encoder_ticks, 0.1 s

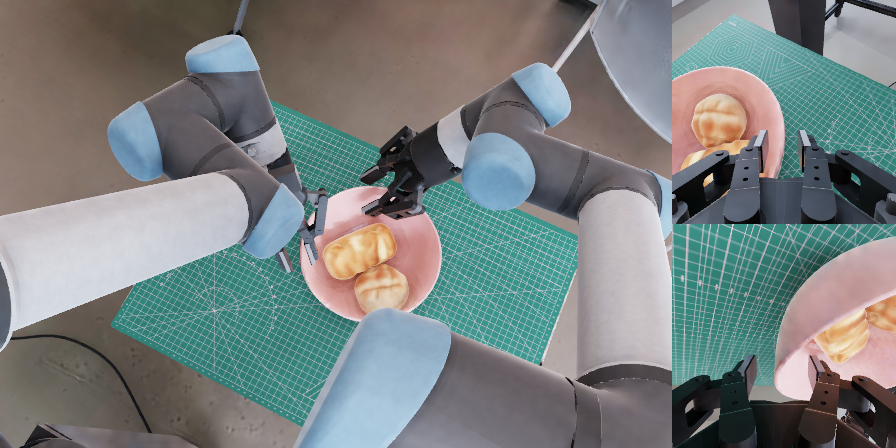R joints -175 -50 86 -100 -56 62, 564 72 94, -42 52 -74, -87 -46 16, 47. L joints -195 -69 118 -121 -128 132, 425 119 114, -40 -53 -75, -67 73 -16, 27. Camera 224 -47 951, 30 16 -94, 47 -88 0
59,1484,3025,914,1409,2756,47,-166,1266,3388,677,591,3552,27

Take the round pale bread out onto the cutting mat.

49,1473,3016,932,1404,2750,85,-173,1274,3398,657,587,3542,28
